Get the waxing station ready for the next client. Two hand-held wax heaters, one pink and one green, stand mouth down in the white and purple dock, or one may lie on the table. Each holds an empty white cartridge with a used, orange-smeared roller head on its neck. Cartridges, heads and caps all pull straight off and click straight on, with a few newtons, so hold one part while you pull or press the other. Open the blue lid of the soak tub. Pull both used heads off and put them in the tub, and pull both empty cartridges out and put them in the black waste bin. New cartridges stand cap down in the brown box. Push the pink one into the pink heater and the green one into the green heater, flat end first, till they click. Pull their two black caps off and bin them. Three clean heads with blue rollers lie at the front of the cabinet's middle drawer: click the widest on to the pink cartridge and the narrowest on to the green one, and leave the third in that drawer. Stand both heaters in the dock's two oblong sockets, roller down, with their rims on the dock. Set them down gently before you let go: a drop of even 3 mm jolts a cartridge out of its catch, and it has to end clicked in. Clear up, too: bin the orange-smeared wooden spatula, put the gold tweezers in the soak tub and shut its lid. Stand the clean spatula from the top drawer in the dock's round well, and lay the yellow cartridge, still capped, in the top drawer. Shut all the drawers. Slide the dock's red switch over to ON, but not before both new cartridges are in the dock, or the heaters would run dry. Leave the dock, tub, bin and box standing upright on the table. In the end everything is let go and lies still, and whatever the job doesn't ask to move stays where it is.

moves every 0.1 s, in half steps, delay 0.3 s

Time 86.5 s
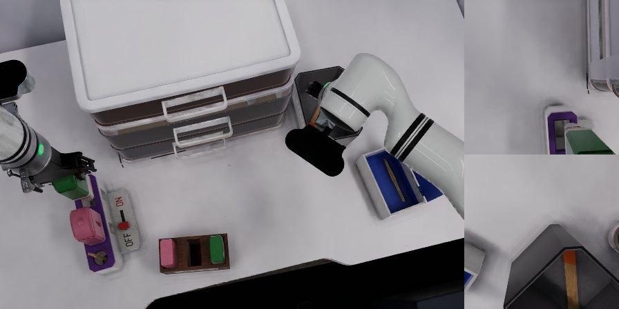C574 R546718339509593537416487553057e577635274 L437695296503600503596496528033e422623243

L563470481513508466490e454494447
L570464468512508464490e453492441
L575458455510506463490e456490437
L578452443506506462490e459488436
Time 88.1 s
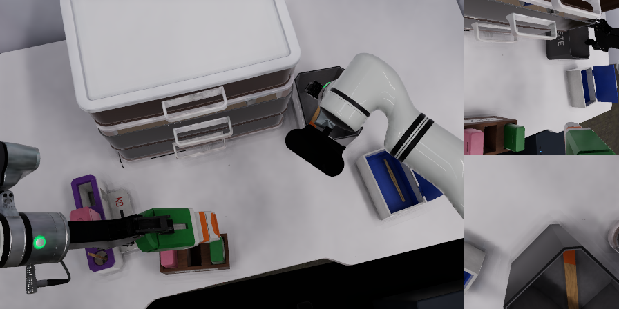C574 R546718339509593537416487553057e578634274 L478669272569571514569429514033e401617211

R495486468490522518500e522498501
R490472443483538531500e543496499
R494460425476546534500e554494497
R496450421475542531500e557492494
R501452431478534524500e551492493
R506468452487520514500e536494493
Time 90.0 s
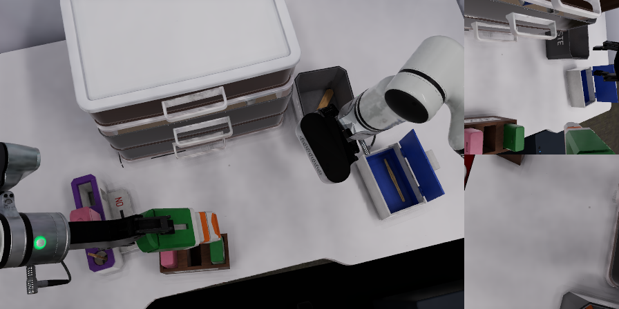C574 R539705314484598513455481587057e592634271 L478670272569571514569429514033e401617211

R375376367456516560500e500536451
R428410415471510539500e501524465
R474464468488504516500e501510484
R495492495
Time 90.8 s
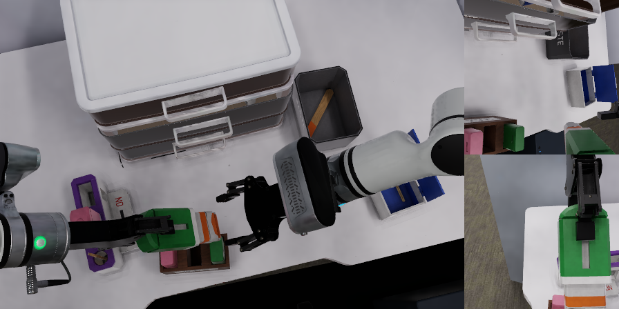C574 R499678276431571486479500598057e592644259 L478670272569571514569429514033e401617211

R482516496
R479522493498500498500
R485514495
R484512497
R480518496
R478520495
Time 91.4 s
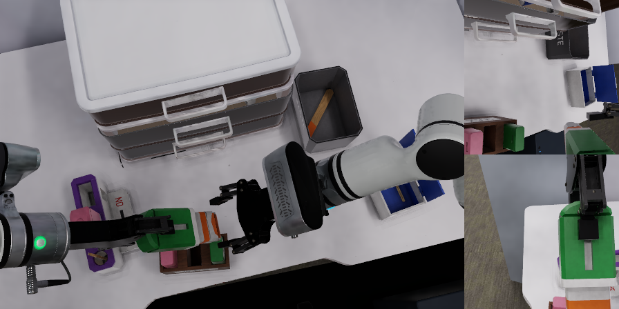C574 R497681276431571485480500598057e591645259 L478670272569571514569429514033e401617211

R478520495
R478520495
R485512495500500500460e503496505
R495502497502500500460e509494508
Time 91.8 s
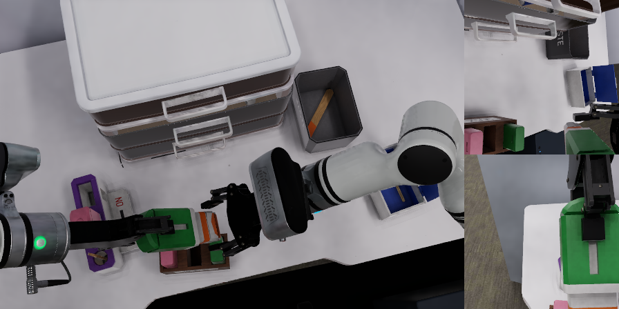C574 R493685275431571485480501598057e588646258 L478670272569571514569429514033e401617211

R502500502502500500460
R500500500500500500460
R500500500500500500460
R500500500500500500460
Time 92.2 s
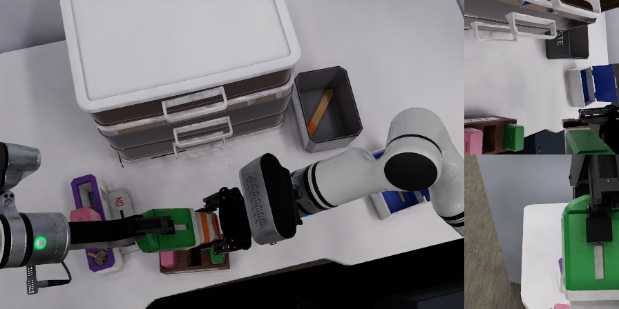C574 R491687274431571486480500598043e588646258 L478669272569571514569429515033e401617211

R508508502
R516516503
R520520504
R518518504
R512512503
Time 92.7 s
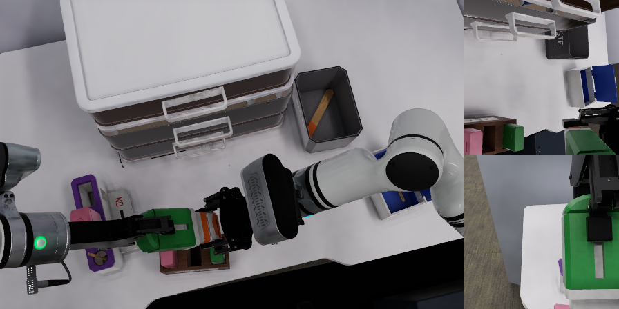C574 R491687275431571486480500598043e589646258 L478669272569571514569429515033e401617211

R512504503e516492503
R514496503e517490506
R515496505
R510496502
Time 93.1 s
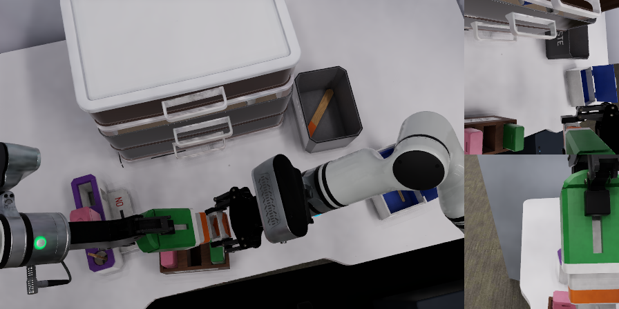C574 R495690275431571486480500598043e591646256 L478670272569571514569429514033e401617211

R512488501
R516478501
R518476504
R518476504
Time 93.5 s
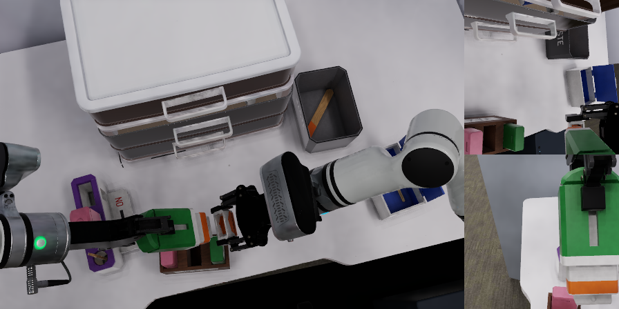C574 R497689276431571486480500598043e594645257 L478670272569571514569429514033e401617211

R512484503
R504494501
hold
hold
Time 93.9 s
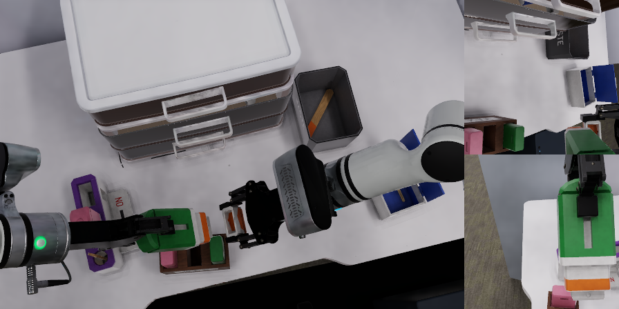C574 R500685277431571486480500598043e596644258 L478670272569571514569429514033e401617211

hold
R521530509503498488490e503494507
R582608536510496461490e512482519
R677686571520492427490e524466532
R770702603529490404490e528454539
R681610572519494441490e517470524
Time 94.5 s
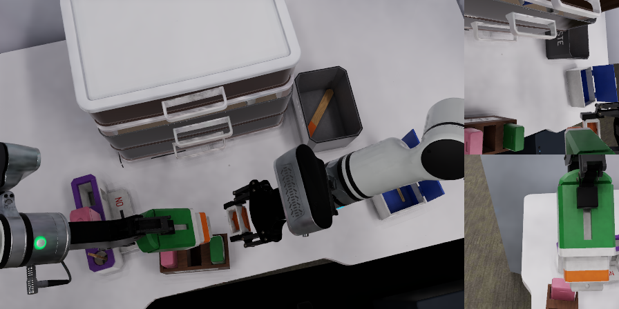C574 R504690278436576486479500598043e597642259 L478670272569571514569429514033e401617211

R698570577519492441490e516470522
R747560590520484427490e514464528
R724532581518490436490e514468521
R586502537507496475490e506486510
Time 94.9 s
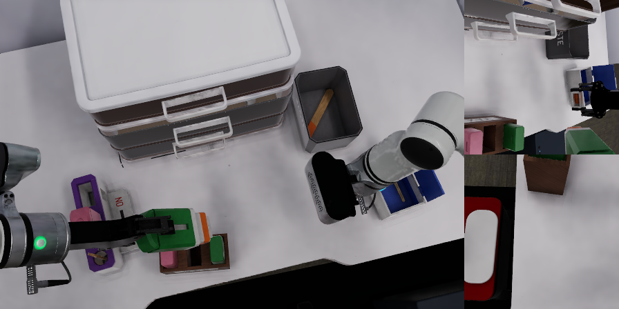C574 R546722293484599497472498596043e602636264 L478670272569571514569429514033e401617211

R512500509
hold
hold
hold
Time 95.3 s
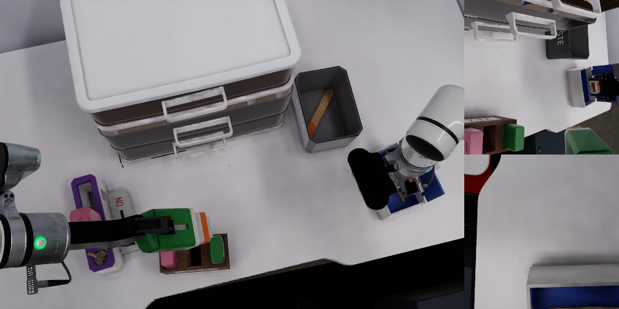C574 R579728305517598506466500594043e603631268 L478670272569571514569429514033e401617211

R500512500
R500524500
R500530500
R498530498
R500530498
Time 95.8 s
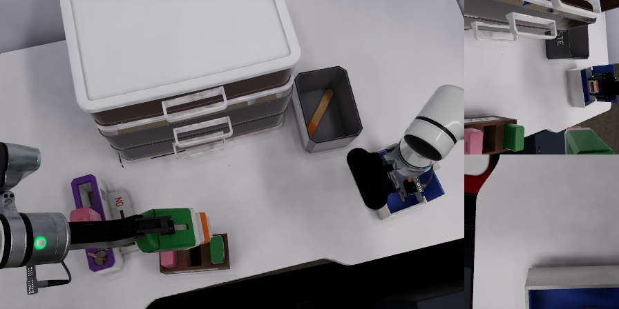C574 R579730305517598506466500594043e603632268 L478670272569571514569429514033e401617211

R498530498
R500532498
R498530498
R498518498
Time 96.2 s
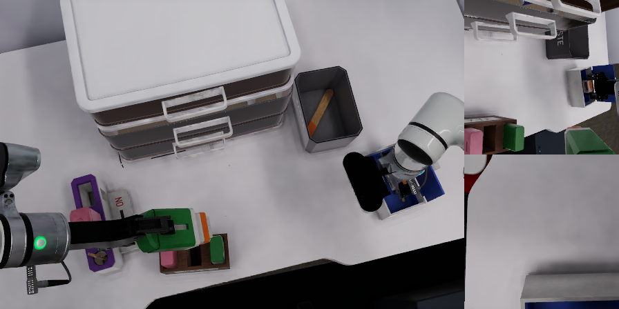C574 R579736305517598506466500594043e600634267 L478670272569571514569429514033e401617211

R498506500500500502514
R500500502502500500512
R502500500502500500510
hold
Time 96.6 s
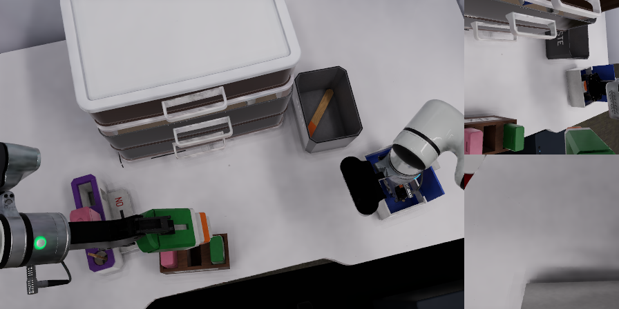C574 R579740305516598506466500594044e598636267 L478670272569571514569429514033e401617211

hold
hold
hold
R500488500
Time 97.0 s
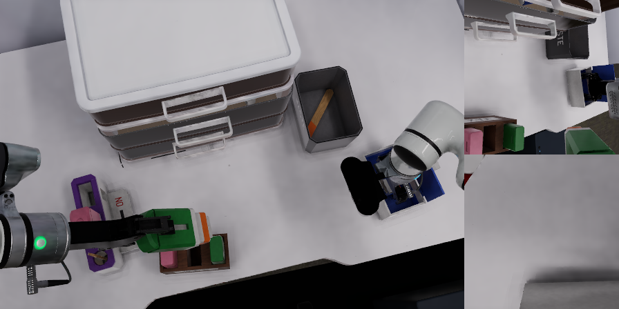C574 R579740305516599506465500594054e599636266 L478670272569571514569429514033e401617211

R500476500
R502470500
R502470500
R502470500
R500472500
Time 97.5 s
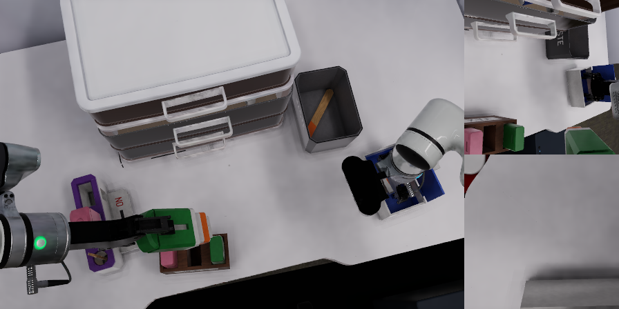C574 R578737305516599506465500594054e600635267 L478670272569571514569429514033e401617211

R502472500
R500472500
R502474502
R500486502
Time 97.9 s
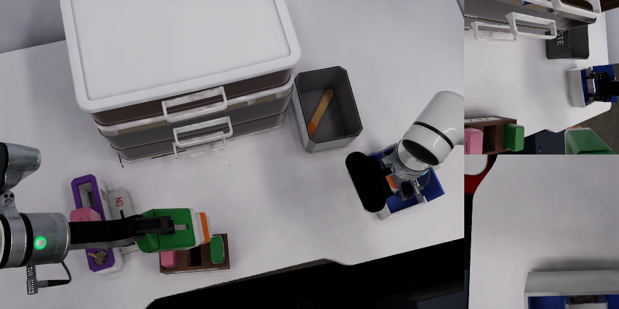C574 R579731305516599506465500594054e603632267 L478670272569571514569429514033e401617211

R500494502
hold
hold
hold
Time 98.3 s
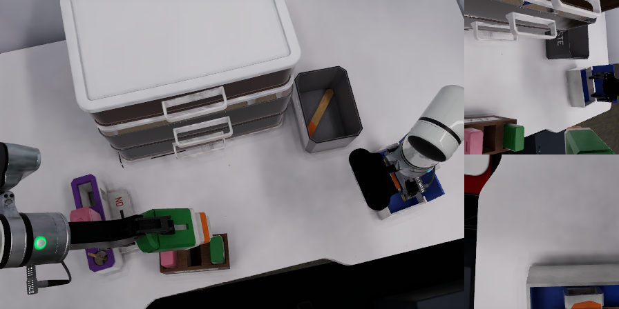C574 R579728305516599506465500594054e604631268 L478670272569571514569429514033e401617211

R468494497498504508500e495502503
R387478482496508530500e489506502
R290448461494512558500e484512501
R229402438488514575500e480516500
R219352419480510582500e473518500
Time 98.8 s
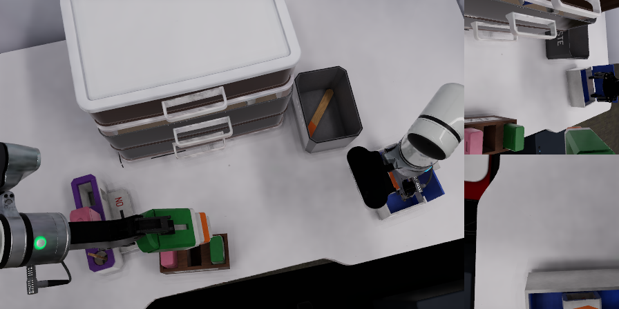C574 R574726304511599505468499595054e603631268 L478670272569571514569429514033e401617211

R244316404476504581500e471518500
R301308400477500571500e476516497
R364334411482496555500e482512496
R425396441489496532500e488508497
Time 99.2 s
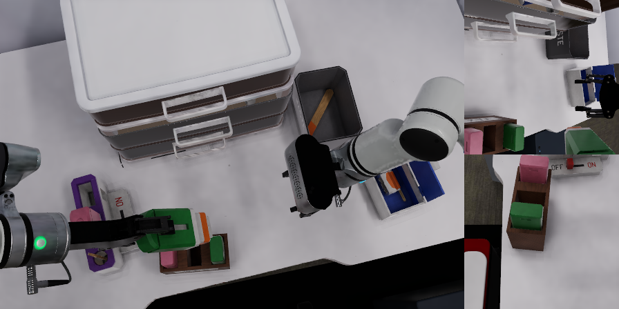C574 R520702290459591496480496598054e599634268 L478670272569571514569429514033e401617211

R473460476496498511500e494504499
R495492495
hold
hold
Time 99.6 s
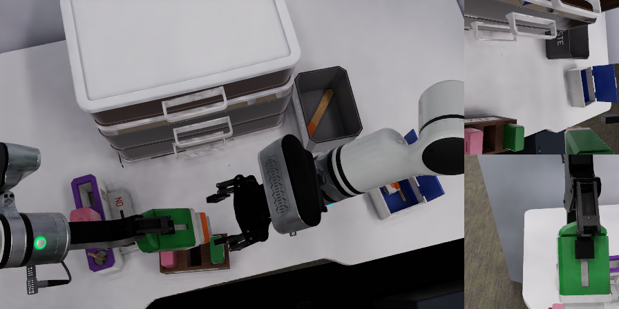C574 R496674276432572486480500598054e596636267 L478670272569571514569429514033e401617211

hold
R490508498
R482516496
R478520495
R484514497
R484514497
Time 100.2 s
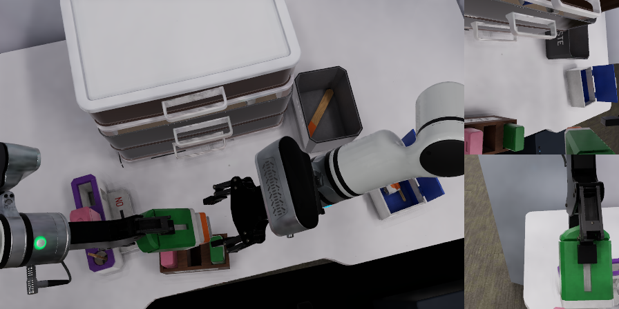C574 R494675275431571486480500598054e595637267 L478670272569571514569429514033e401617211

R480518498
R478520497
R478520495
R478520495
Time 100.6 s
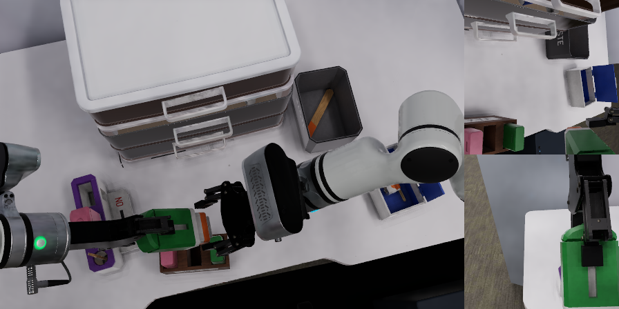C574 R491678274431571486480501598054e592638267 L478670272569571514569429514033e401617211

R486512497
R494504499500500502460
R498500502500500502460
R500502500500500500460
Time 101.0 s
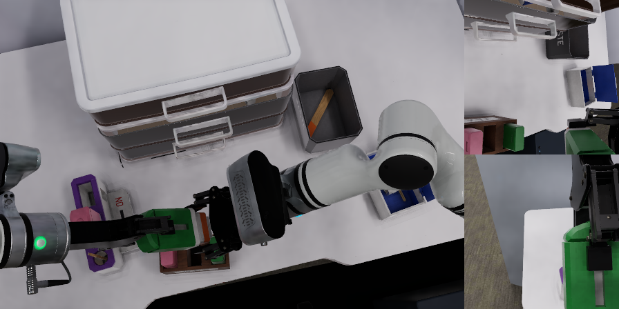C574 R488682274432571486480501598054e590640266 L478670272569571514569429514033e401617211

R500502500500500500460
R500502500500500500460
L496494499500500502490
L492488498499500504490
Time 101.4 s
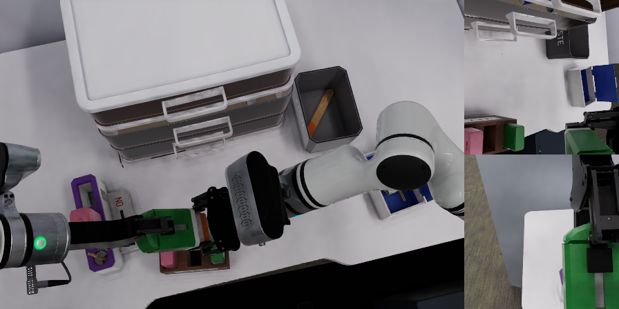C574 R487682273431571485480500598044e589641265 L478670272569571514569429514033e401617211

L490484498501500506490
R504504501 L490484498
R507508504 L490484500501500504490
R509510504 L490484500499500506490
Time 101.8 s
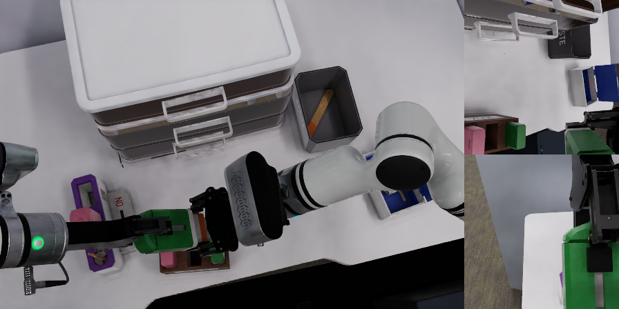C574 R486681273430570485480500598044e589641265 L477669271568572514570431515033e400615211

R513514507501500494490 L490482500
R517518508502500492490 L488482499501500504490
R519522508502502492490 L488482499501500506490
R523526509502502490490 L488482499501500506490
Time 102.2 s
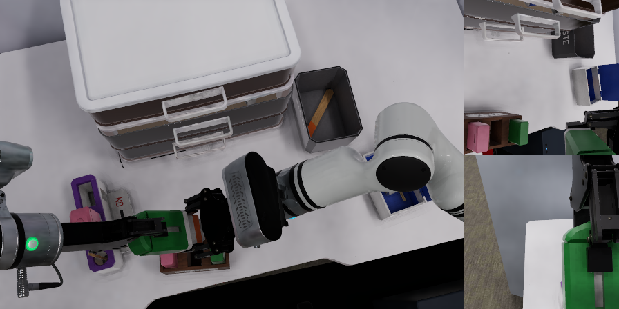C574 R484679272428568485479500598044e589641265 L476666270566574513572433516033e399612212

R527530510501502488490 L486482499501500506490
R528532510501502488490 L486482499
R532538513503502486490 L483488504504500493490
R538544514503502486490 L478496508504500480490
